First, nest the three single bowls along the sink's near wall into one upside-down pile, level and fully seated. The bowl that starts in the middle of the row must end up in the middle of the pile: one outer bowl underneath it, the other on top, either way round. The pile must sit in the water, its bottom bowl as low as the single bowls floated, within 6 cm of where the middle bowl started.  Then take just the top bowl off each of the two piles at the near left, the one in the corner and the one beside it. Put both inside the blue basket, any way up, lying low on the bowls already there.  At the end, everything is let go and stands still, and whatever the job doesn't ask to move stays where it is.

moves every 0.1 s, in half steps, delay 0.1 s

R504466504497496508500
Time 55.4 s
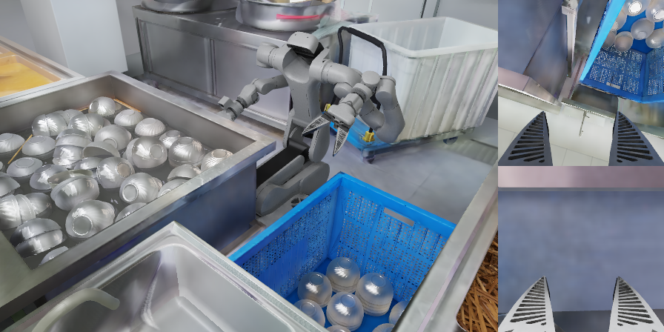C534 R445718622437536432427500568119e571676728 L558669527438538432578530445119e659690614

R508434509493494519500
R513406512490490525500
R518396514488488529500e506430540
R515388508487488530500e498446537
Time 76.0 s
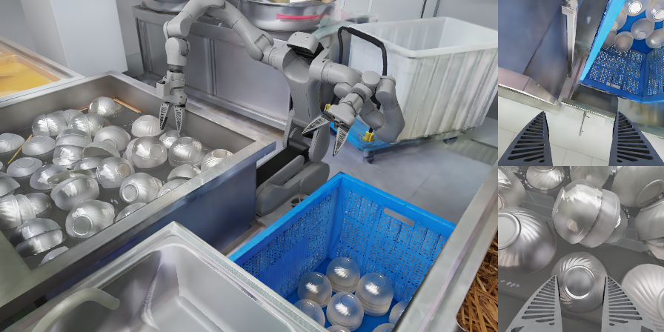C534 R416692593486596474410499544082e450590686 L558669527438538432578530445119e659690614

R503518497
R503508497500498500463
R501504499500498500463
R501502499500500500482
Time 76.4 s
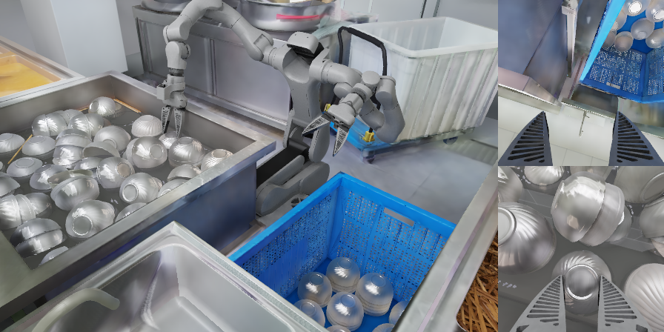C534 R416695593486596474410499544062e448593687 L558669527438538432578530445119e659690614

R501502499500500500486
R504502499500498500486
R504502499501498499486
R499494496
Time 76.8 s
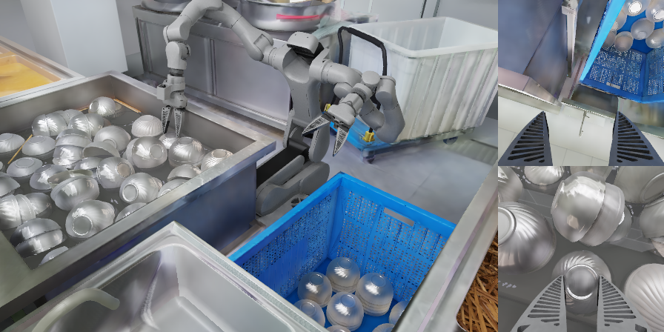C534 R416695592486596474410499544060e448593686 L558669527438538432578530445119e659690614

R493488495
R495470497e499500496
R496452498e504492496
R496440498
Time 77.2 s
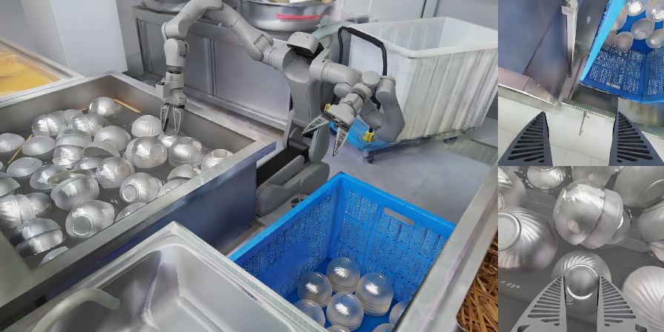C534 R415691592487596475410499543060e448592685 L558669527438538432578530445119e659690614

R499432496
R502426493
R502428496
R502432496
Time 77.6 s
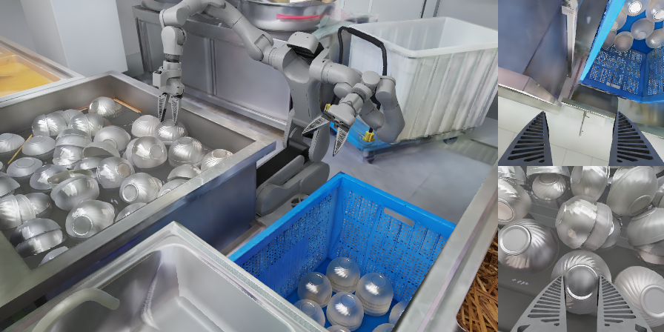C534 R414679592487596475410499544060e450589683 L558669527438538432578530445119e659690614

R502436496e528464489
R500460497e523470493
R494480500
R497494503
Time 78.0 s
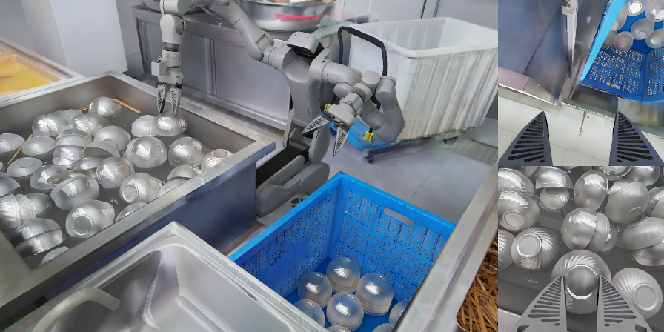C534 R415670591487596475410500543060e454584681 L558669527438538432578530445119e659690614

R497496503
R497496503
R497498503
hold
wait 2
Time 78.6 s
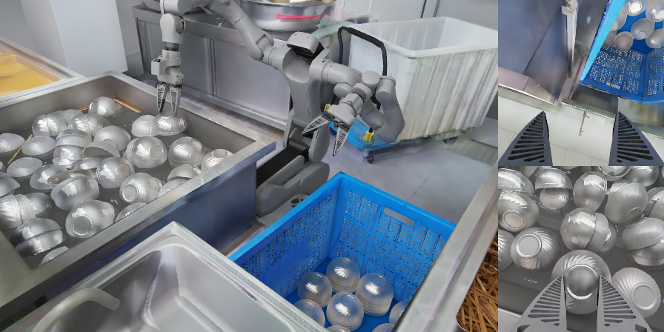C534 R415670591487596475410499543060e454584681 L558669527438538432578530445119e659690614

R478498520499504501490
R455500540
R466500530
R472500525497504497490e499502511
R460500533e499502514
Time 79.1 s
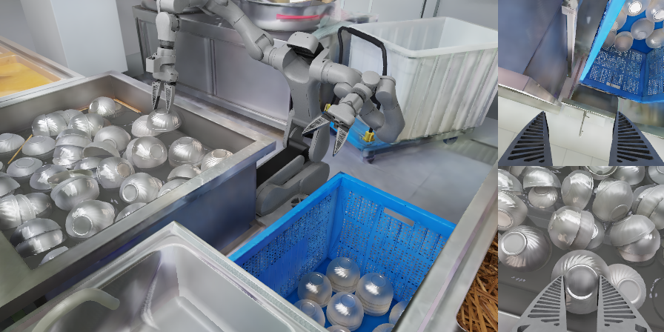C534 R408670598486596475411499546060e452586685 L558669527438538432578530445119e659690614

R444496542500506500490
R470496524
R468504531499504499490
R455506540499504499490
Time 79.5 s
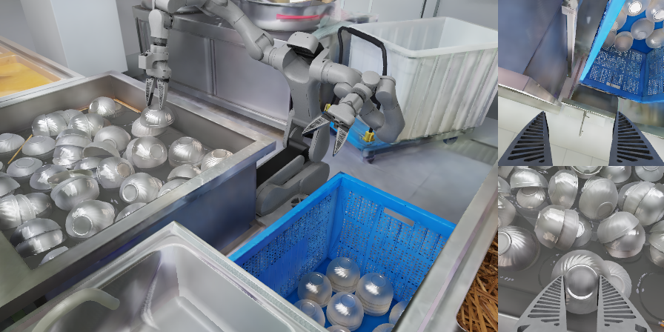C534 R399669605485596475412498548060e452587687 L558669527438538432578530445119e659690614

R449504545e496508514
R473504524497502497490e502498506
R466504522497504500490
R454508530
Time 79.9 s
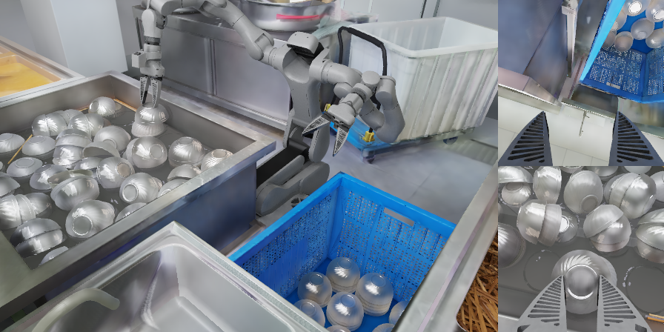C534 R390670613485596475414500551060e451590690 L558669527438538432578530445119e659690614

R452516537500504500490
R475540520
R488560508
R500566503
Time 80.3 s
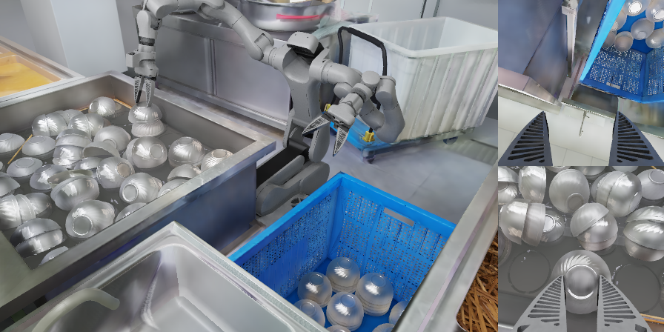C534 R382674619483595475415499552060e449592692 L558669527438538432578530445119e659690614

R504560499
R504548496
R504538496
R503522497499500499524e491520505
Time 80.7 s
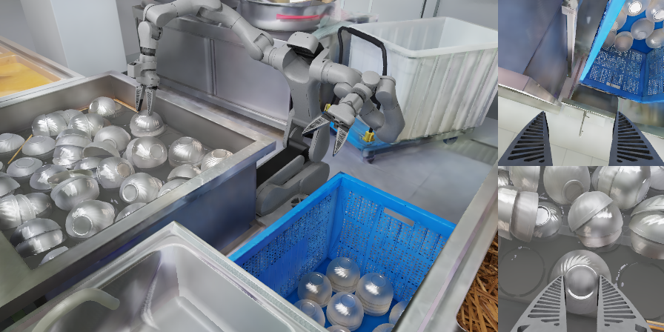C534 R382683619484596475415499552060e447596695 L558669527438538432578530445119e659690614

R504512499499500499524e493516504
R504508499500500497517
R503506497
R503504497
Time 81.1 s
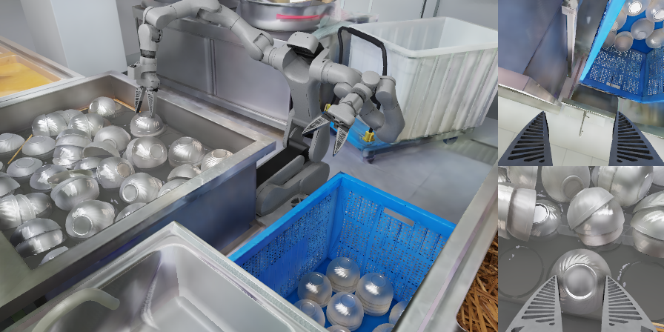C534 R382685620484596475415500553082e446599695 L558669527438538432578530445119e659690614

R504502496
R503502497
R501478499
R501454499
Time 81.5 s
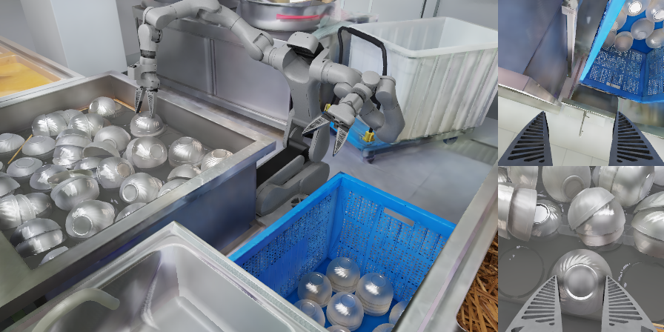C534 R382685619485596475415500553082e446598695 L558669527438538432578530445119e659690614

R499434499499500501521
R497422497500500503521
R497422497500500503527
R497426497499500501518
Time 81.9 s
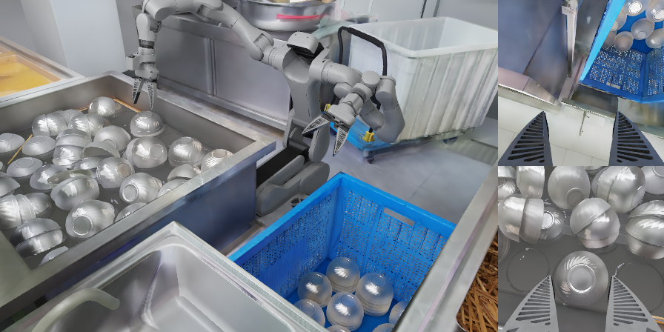C534 R383673619485596475415500552106e448594692 L558669527438538432578530445119e659690614

R499454499499500501509
R497482497
R497494500
R500496500
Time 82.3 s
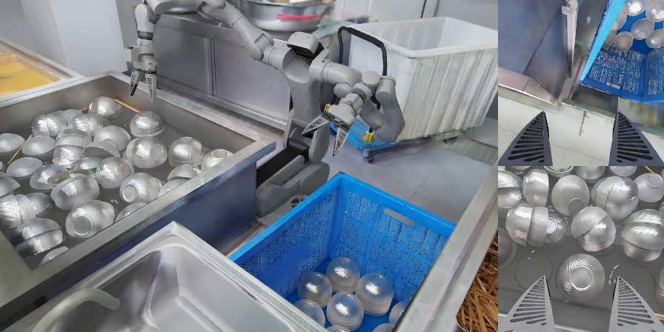C534 R383666619485596475415500552118e450591690 L558669527438538432578530445119e659690614

hold
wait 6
L492494499499502501500e501500492
L466480501497508505500e501498465
L433458503495514510500e501492429
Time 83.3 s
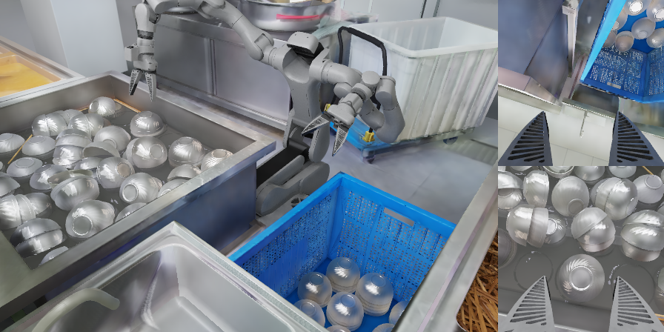C534 R382666619484595475415500552118e450591690 L557668527436537433577530444119e659690612

L405438507494520511500e502480397
L386428513491526511500e498464374
L374424521490528509500e490450365
L372428528488526505500e483432363
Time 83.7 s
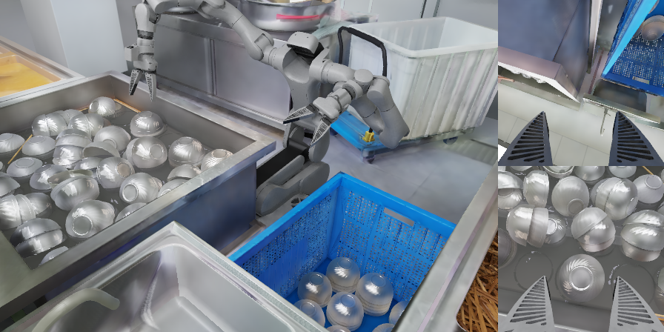C534 R383666619484595475415500552118e450591690 L536657530424530443565533431119e658685593

L375438531487522501500e475414370
L385452527487518498500e473400385
L400464519486514496500e472394408
L416478508486508493500e473394428
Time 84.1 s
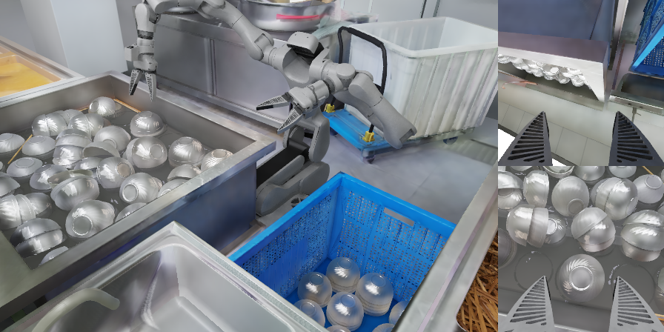C534 R383666619484595475415500552118e450591690 L511649536415527454553528420119e653669568

L434488497488502492500e474398446
L453492489489500494500e479412465
L470492484490498495500e487434482
L484496488495498497500e492460491
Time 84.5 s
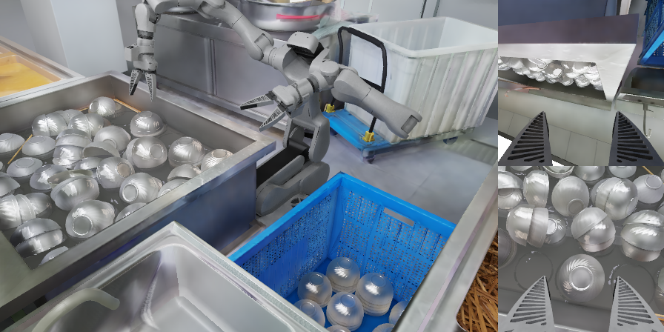C534 R383666619484595475415500552118e450591690 L498648536416528454552520417119e648651558

L493492493e497482497
L499496496
hold
hold
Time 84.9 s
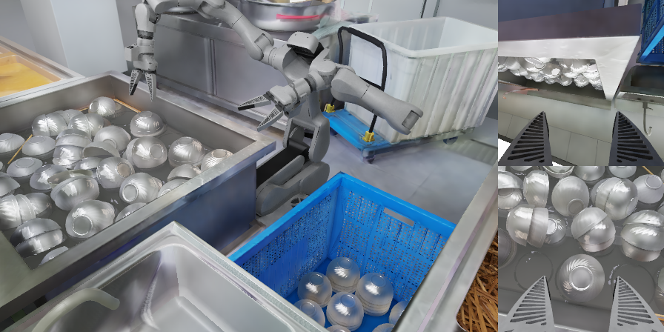C534 R383666619484595475415500552118e450591690 L497648535416528453553518417119e647647557

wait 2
L499500499503500500500e499500499
L496502498507500502500e497502497
L490504501517500504500e495504494
L484508500527500506500e491506490
L482500497531500508500e487508488
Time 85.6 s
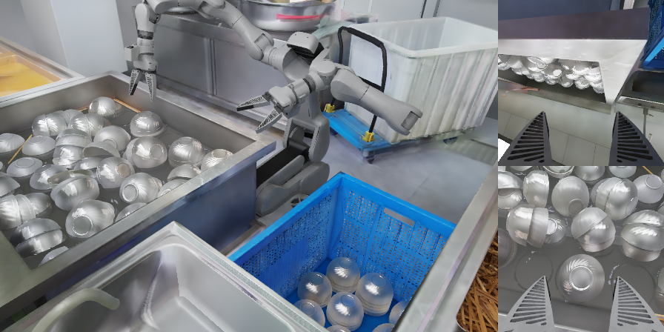C534 R383666619484595475415500552118e450591690 L495649535416531456552526419119e646647556

L477500499538500509500e484510485
L473496497543500513500e481510482
L469494498549500513500e477508480
L465494499555500510500e472506474
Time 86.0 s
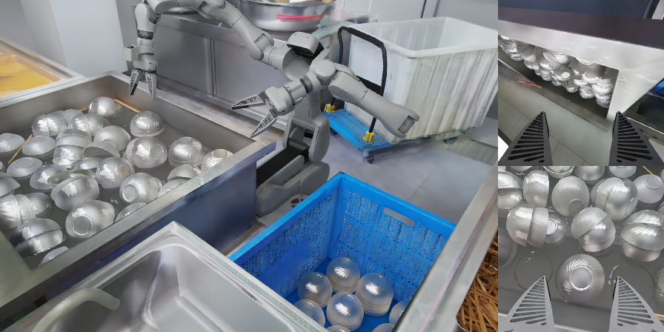C534 R383666619484595475415500552118e450591690 L490651536414538466550551430119e643649552

L460486498557498511500e466502471
L458480497559498512500e464500471
L453480499563498511500e461498471
L452484500568496507500e457494469
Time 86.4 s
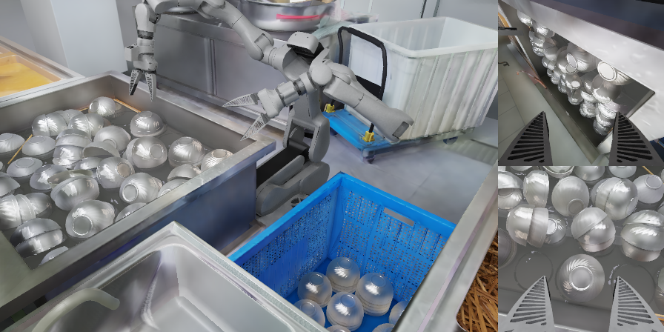C534 R383666619484595475415500552118e450591690 L482653537411544485546579459119e636649547

L451478498568494504500e452488467
L451478498568494501500e451482469
L452482500568494498500e451476469
L452488500567492494500e451468472
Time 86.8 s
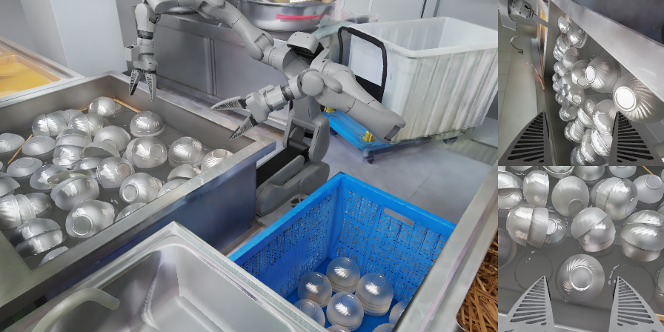C534 R383666619484595475415500552118e450591690 L472654539412547506547588506119e626647540

L455492500564490488500e449462473
L459492499562490485500e449456476
L463496498559488482500e450452480
L469500495554486479500e453448483
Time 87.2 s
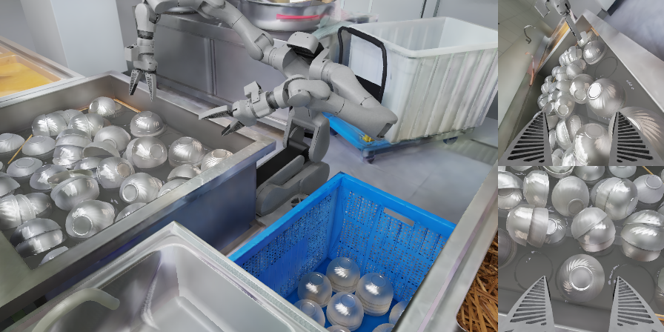C534 R383666619484595475415500552118e450591690 L463658540417550524555568548119e616640535

L476500497551486476500e455442489
L482500495550484475500e458440492
L491498490545482476500e465438496
L498498489541482474500e469438501
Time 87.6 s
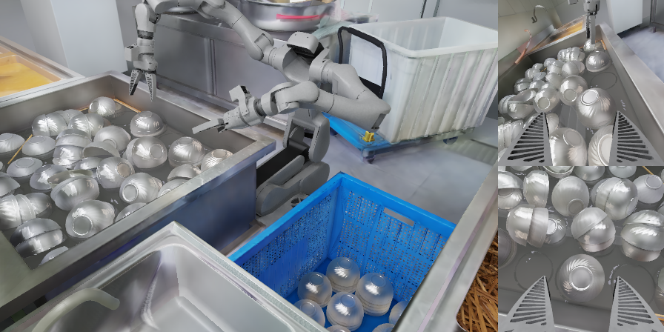C534 R383666619484595475415500552118e450591690 L460663541424553536558532575119e607629533

L504492483537480475500e471438504
L508488482533480476500e477440507
L513486478528480478500e480442510
L514482480527480479500e484444512
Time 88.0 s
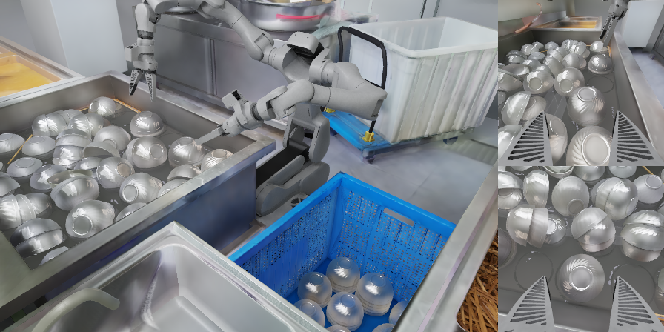C534 R383666619484595475415500552118e450591690 L461665538429557541549499587119e601618533

L517478480525482483500e488450513
L517474480521482487500e491454514
L515474481516484488500e495460512
L515474484515486490500e494466511
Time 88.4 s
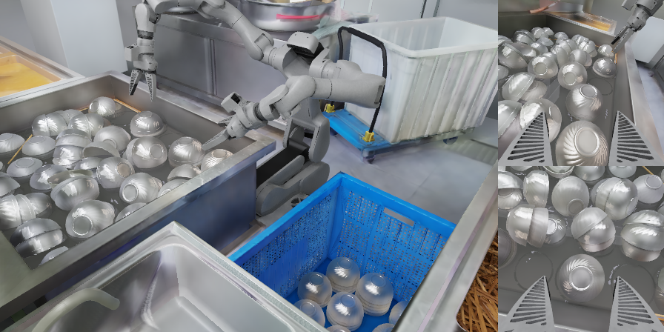C534 R383666619484595475415500552118e450591690 L466663533431559542534476591119e598609536

L513478488512490492500e495474510
L508482491507492496500e497480508
L504488496506496498500e498488504
L501492499e499494501
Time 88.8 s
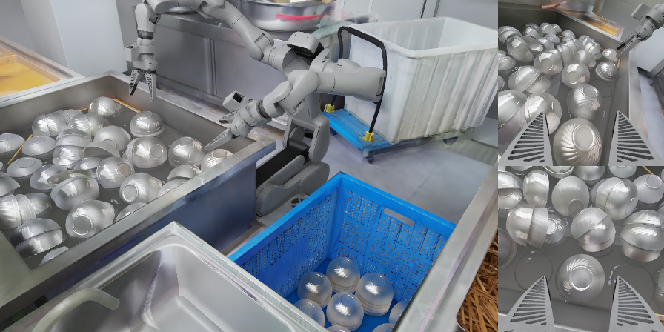C534 R383666619484595475415500552118e450591690 L468661531431559542528469591119e598604537

L500496503
L500496503
L501498501
L501498501
hold
L493500514497500497500e493490504
L475508544492504491500e471466515
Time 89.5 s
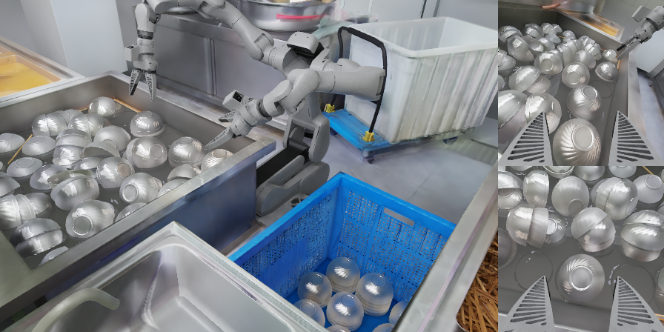C534 R383666619484595475415500552118e450591690 L467660531431559542527468591119e596603538

L460516578486506481500e443436532
L462526590475506472500e427410556
L484538576464502465500e424396580
L510542539457494463500e435394598
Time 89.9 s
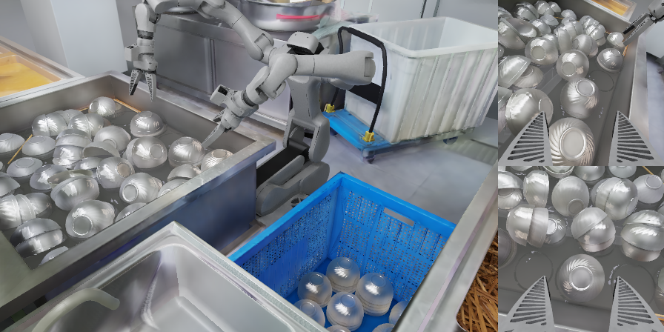C534 R383666619484595475415500552118e450591690 L462668544443574535523474594119e586591546

L533534501454490466500e448406605
L541520474458488473500e463428594
L531504475473492484500e482454564
L515496490488498495500e494480529
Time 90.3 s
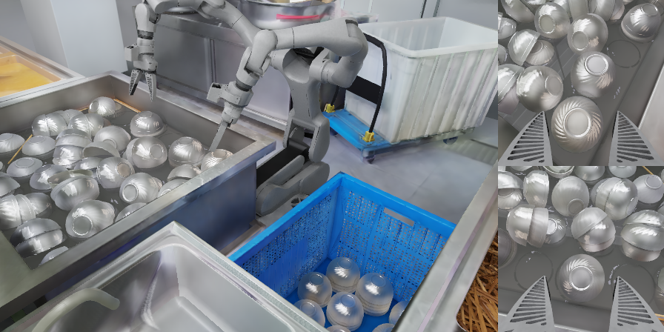C534 R383666619484595475415500552118e450591690 L468675543459591508512497599119e576575562

hold
hold
hold
L500502503
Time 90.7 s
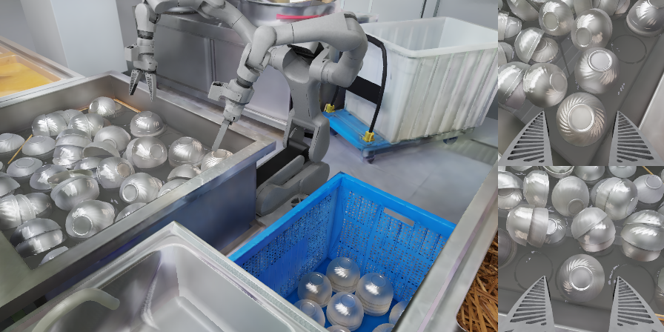C534 R383666619484595475415500552118e450591690 L469674542461592504511500599119e575573566

hold
hold
hold
L500512500501500499478
L499524501500500497478
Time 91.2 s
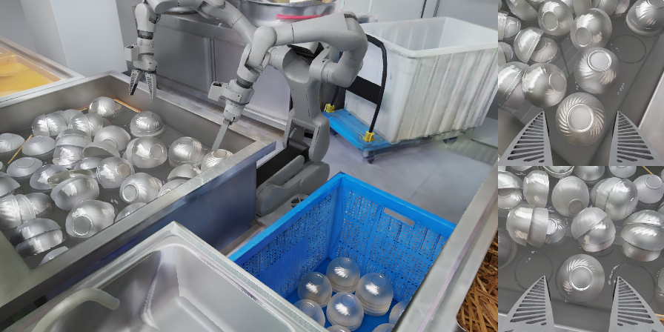C534 R383666619484595475415500552118e450591690 L469675542461592504511500599112e575573566

L499532501499500499493
L500522503
L501522501501500499490
L500526500501500499490
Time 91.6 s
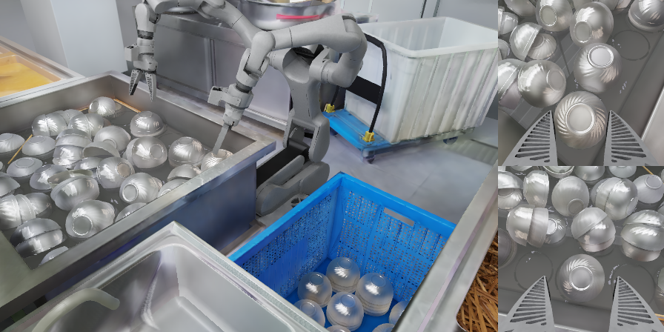C534 R383666619484595475415500552118e450591690 L469679542461592504511501599093e574574565

L501530501501500499495
L501532501
L500532500
L501526501
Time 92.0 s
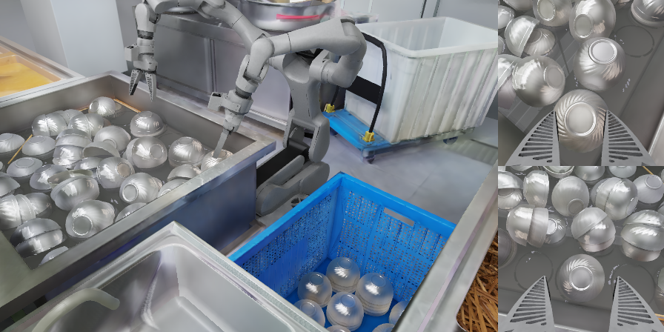C534 R383666619484595475415500552118e450591690 L469685542462592504511500599085e573576563

L501516501
L501510501
L501506501500500500461
L501504501500500500461
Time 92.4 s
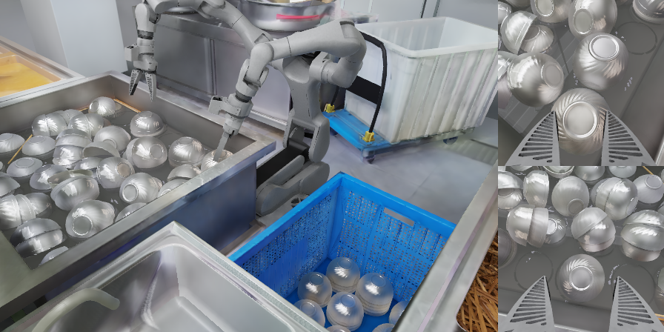C534 R383666619484595475415500552118e450591690 L469687542462592504511500599075e573576562

L500502500501500501482
L500502500500500500488
L501502499500500500488
L501502499500500500488
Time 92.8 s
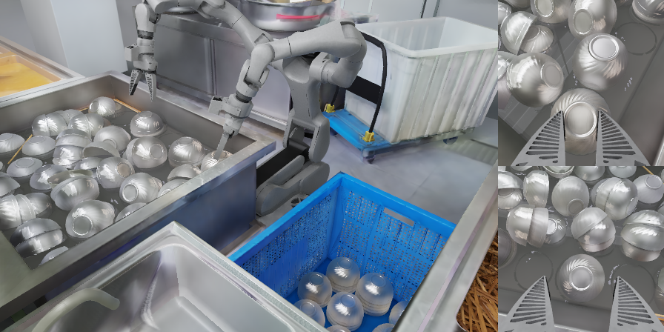C534 R383666619484595475415500552118e450591690 L469688543461592504511500599059e574576562

L501496499
L501488499
L500478500
L499468499
L497464497
L497464497
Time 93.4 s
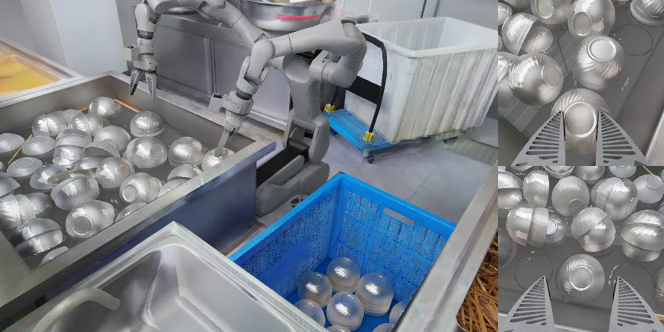C534 R383666619484595475415500552118e450591690 L470684543462592505511499599059e574576563

L497476497
L496476498
L496468498
L495462497
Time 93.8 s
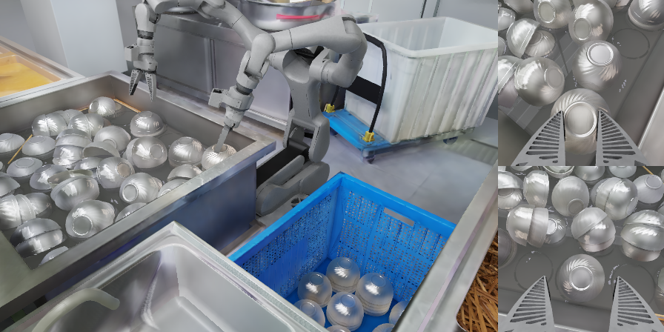C534 R383666619484595475415500552118e450591690 L470680543462592505511499599059e574574564

L496464496
L497472497
L496470498
L496466498
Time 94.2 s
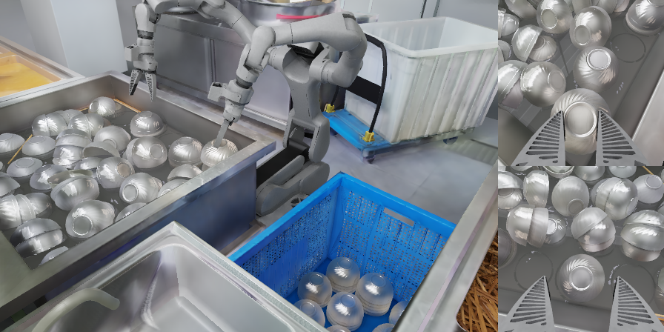C534 R383666619484595475415500552118e450591690 L470674543462592505511499599059e574573566

L495464497
L496464498
L496464498
L495464497e491488526
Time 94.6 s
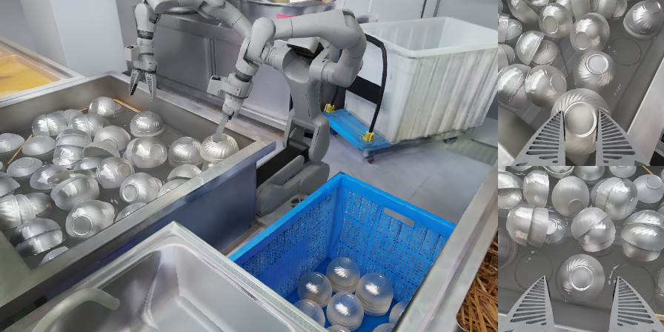C534 R383666619484595475415500552118e450591690 L469669543462592505511499599059e574571569

L496474498e490488525
L493470498
L493466501
L496464496
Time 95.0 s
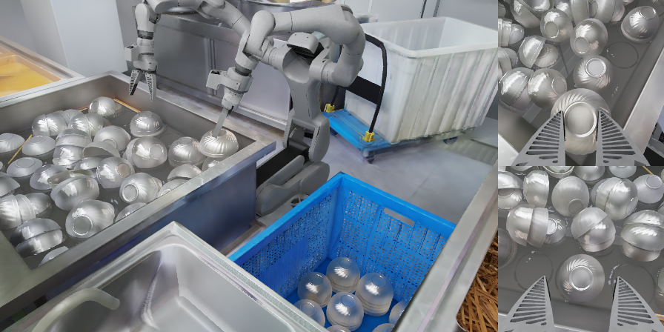C534 R383666619484595475415500552118e450591690 L469664543462592505512499599059e573570572

L497464497
L496464498
L493464498e487492528
L494466500e484492530
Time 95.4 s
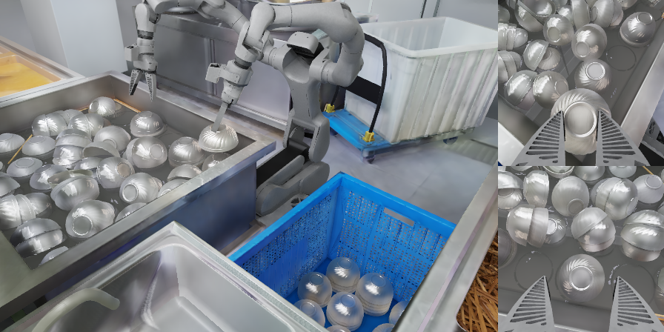C534 R383666619484595475415500552118e450591690 L469658542462592505511499599059e572569575

L493464498
L493464498
L496466496
L497466497
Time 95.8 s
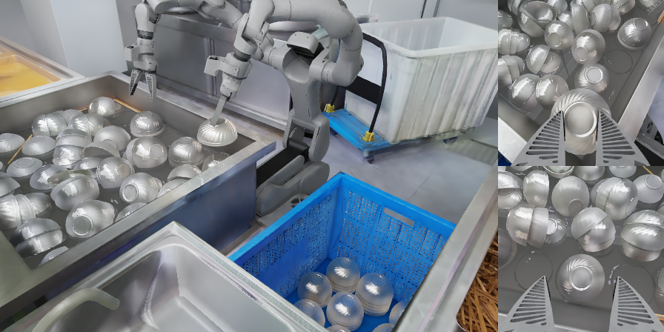C534 R383666619484595475415500552118e450591690 L468652543462592505512499599059e569568579

L497478497
L499490496e491498516
L500496497e492498515
L494490502
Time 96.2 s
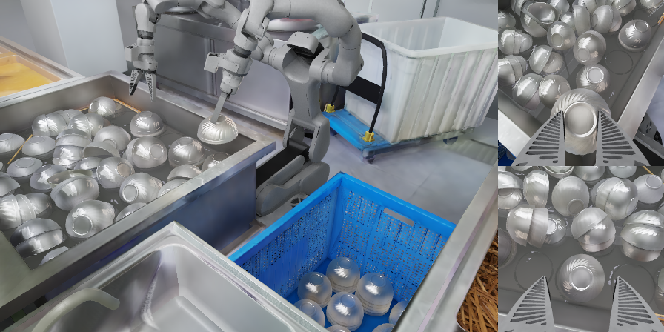C534 R383666619484595475415500552118e450591690 L469649542462592504511500599059e568567581

L496492504
L497494500
hold
hold
hold
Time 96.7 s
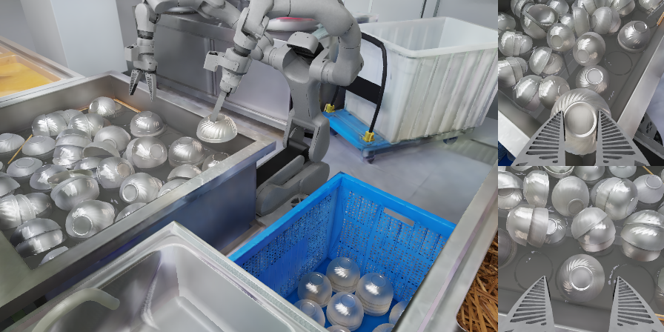C534 R383666619484595475415500552118e450591690 L468648542462592504511500599059e568567582

hold
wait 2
L503494455501488504490e504504486
L523484336505458517490e520516445
L581492193507422529490e544534399
